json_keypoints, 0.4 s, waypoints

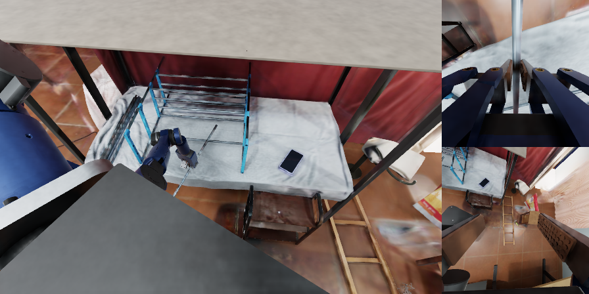R 284 -445 950, 54 0 -84, 47 -83 30, 75. L 436 471 79, 21 9 -97, -8 99 8, 11. Base. Head 31 52. Camera 14 31 996, 52 32 -79, 52 -85 0
{"right": {"points": [219.4, -444.9, 1050.4, 262.0, -405.2, 935.2, 306.8, -484.2, 963.9]}, "left": {"points": [411.5, 460.0, 196.3, 434.8, 486.6, 80.5, 437.4, 455.3, 78.2]}, "base": [0.0, 0.0, 0.000], "head": [0.548, 0.910]}

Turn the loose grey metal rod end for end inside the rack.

{"right": {"points": [219.3, -444.9, 1050.6, 262.0, -405.2, 935.4, 306.9, -484.1, 964.2]}, "left": {"points": [405.2, 469.7, 195.4, 426.1, 489.7, 78.5, 433.2, 471.0, 78.3]}, "base": [-0.1, 0.0, 0.000], "head": [0.546, 0.910]}
